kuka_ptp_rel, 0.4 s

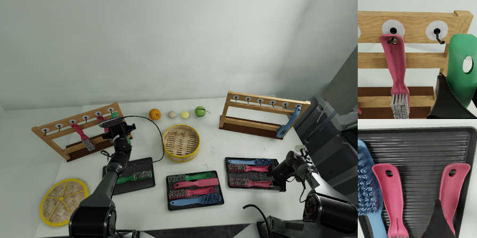R joints -21 83 -40 4 53 73, 201 -363 68, 0 7 -100, -99 12 0, 41. L joints -4 84 -54 -73 -23 64, 450 347 260, 90 31 -31, 32 -95 0, 28. Camera -71 74 926, 62 -2 -79, -6 -100 -2

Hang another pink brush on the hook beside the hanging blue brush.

R: PTP_REL {A1 -0.02, A2 -0.74, A3 3.37, A4 0.26, A5 -5.50, A6 -0.33}
R: GRIP(41.9)
L: PTP_REL {A1 1.75, A2 0.77, A3 -1.11, A4 1.13, A5 1.61, A6 -0.44}
L: GRIP(11.6)
